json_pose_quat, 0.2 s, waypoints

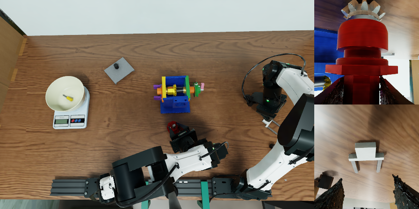R 284 -409 60, -35 -36 -87, 74 -68 -2, 48. L 229 -6 77, 75 40 -53, -47 88 -1, 28. Camera 68 33 799, 34 4 -94, 0 -100 -4
{"right": {"position": [0.284, -0.409, 0.060], "rotation": [0.096, 0.884, 0.391, -0.238], "gripper": 0.048}, "left": {"position": [0.229, -0.006, 0.077], "rotation": [0.471, -0.216, 0.848, 0.113], "gripper": 0.028}}

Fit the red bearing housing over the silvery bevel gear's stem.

{"right": {"position": [0.283, -0.409, 0.060]}, "left": {"position": [0.230, -0.004, 0.071], "rotation": [0.493, -0.206, 0.838, 0.115], "gripper": 0.000}}
